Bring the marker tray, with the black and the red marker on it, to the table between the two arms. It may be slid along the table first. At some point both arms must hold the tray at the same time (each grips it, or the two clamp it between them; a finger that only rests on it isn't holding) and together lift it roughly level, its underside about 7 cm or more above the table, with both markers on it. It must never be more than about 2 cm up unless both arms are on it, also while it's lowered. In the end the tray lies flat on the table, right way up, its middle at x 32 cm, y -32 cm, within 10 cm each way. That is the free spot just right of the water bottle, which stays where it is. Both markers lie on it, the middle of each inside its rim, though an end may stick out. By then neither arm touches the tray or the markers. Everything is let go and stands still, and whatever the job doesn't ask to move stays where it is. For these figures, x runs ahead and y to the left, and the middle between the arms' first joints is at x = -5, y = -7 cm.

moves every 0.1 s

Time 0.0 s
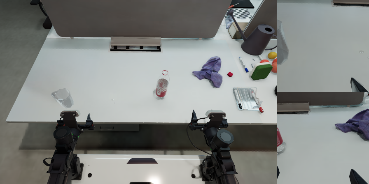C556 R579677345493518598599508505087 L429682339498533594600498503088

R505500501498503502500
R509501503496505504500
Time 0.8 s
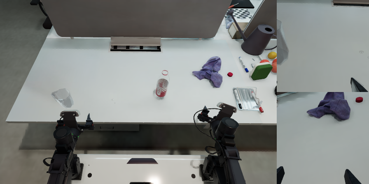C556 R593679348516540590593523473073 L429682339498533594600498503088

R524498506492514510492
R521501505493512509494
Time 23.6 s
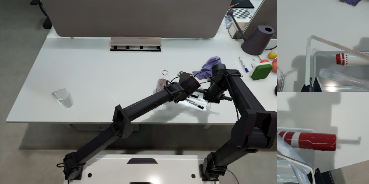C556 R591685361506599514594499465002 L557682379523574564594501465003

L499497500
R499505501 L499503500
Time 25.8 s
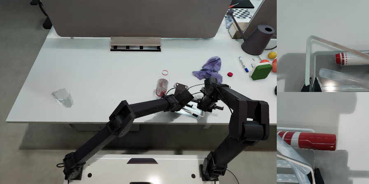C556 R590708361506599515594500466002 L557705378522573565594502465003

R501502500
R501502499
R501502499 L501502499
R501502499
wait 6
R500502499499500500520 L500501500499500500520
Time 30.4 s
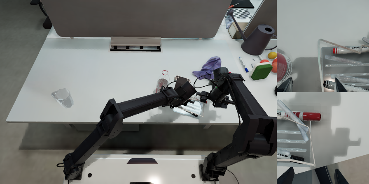C556 R593685356507599514594498467050 L552682371523574563593502464050

done
